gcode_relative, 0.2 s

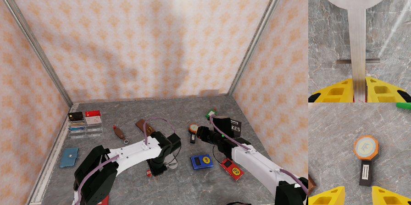R 367 -259 130, 70 13 -70, -18 -92 -35, 29. L 223 -3 56, -2 11 -99, -94 -35 -2, 12. Camera -49 8 800, 69 -3 -72, -6 -100 -1

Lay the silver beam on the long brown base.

T1 G91 G1 X-4.4 Y23.2 Z15.6 A5.7 B5.2 C3.4 S29.3
T2 G91 G1 X-8.2 Y22.3 Z13.6 A-4.6 B-6.2 C-2.0 S6.7
